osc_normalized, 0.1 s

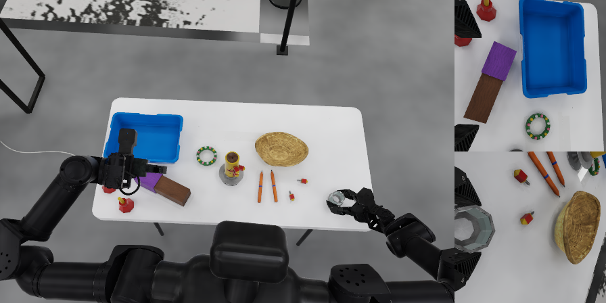R 414 -388 46, 49 51 -70, 72 -69 0, 64. L 377 342 287, 37 -1 -93, -2 -100 0, 108. Camera -26 35 1298, 44 3 -90, 9 -100 1

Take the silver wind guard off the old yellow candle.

[-0.001, -0.013, -0.023, 0.000, 0.000, 0.000, 0.08, 0.000, 0.000, 0.000, 0.000, 0.000, 0.000, -1.00]
